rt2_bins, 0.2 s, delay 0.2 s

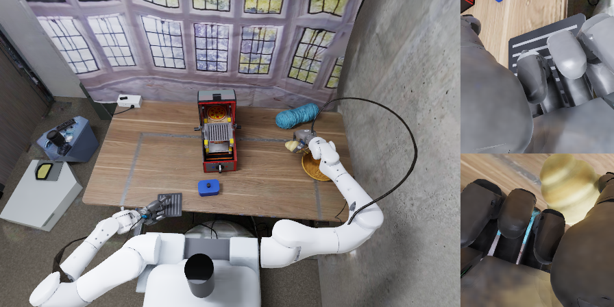R 604 -385 180, 1 0 -100, -98 17 -1, 52, tips -50 -135 238, -48 -200 239, -15 -137 142, 7 -135 145, 23 -142 130. L 311 245 80, 54 -82 -17, -8 15 -99, 54, tips -42 132 233, -41 198 234, -12 139 145, 10 140 147, 28 145 133. Camera -161 -49 1350, 52 0 -86, 4 -100 2

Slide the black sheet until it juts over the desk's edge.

0 125 115 122 128 128 128 235 128 128 128 128 128 128 128 128 128 128 128 128 128 128 128 121 129 127 128 128 128 103 128 128 128 128 128 128 128 128 128 128 128 128 128 128 128
